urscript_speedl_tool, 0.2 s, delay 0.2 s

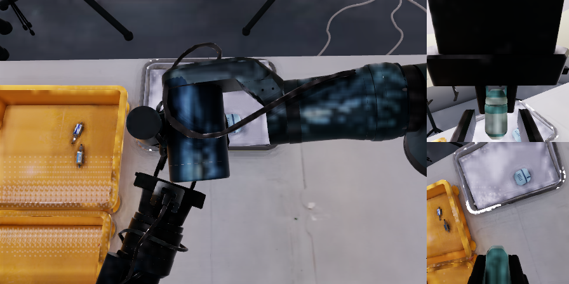R -42 597 253, -9 95 31, 94 19 -29, 22. L -53 607 223, 32 -17 93, 94 19 -29, 47. Camera 860, 0 92 39, 100 0 0

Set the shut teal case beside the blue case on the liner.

speedl(in_tool([0.007, -0.001, -0.007, 0.00, 0.00, 0.00]), a=5) # right
rq_move(255) # right
speedl(in_tool([0.003, 0.002, -0.020, -0.01, 0.02, -0.01]), a=5) # left
rq_move(0) # left
